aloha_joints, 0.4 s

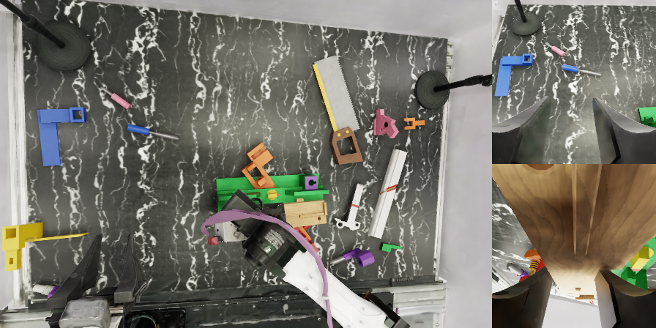R joints 49 140 129 -93 0 -46, 276 -18 64, -15 -18 -97, 98 8 -17, 42. L joints -1 45 46 -16 -2 0, 304 303 267, 97 1 -26, 1 -100 0, 43. Camera 458 179 723, -6 -18 -98, 2 -98 18
[-0.015, 0.789, 0.805, -0.278, -0.028, -0.004, 0.47, 0.861, 2.447, 2.259, -1.616, -0.004, -0.805, 0.46]

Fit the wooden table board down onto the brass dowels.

[-0.015, 0.789, 0.805, -0.278, -0.028, -0.004, 0.48, 0.844, 2.371, 2.162, -1.516, -0.044, -0.825, 0.00]
